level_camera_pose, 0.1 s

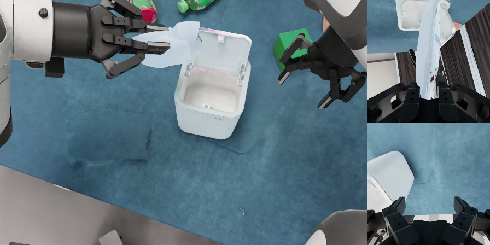R 225 658 314, -30 92 -24, 84 14 -53, 78. L -42 507 331, 90 40 16, -8 -20 98, 18. Camera 860, 0 93 36, 100 0 0
R556665329470592476584514447078 L489627333590540516492480598018

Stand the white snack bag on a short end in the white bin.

L494625334590541516488487598018
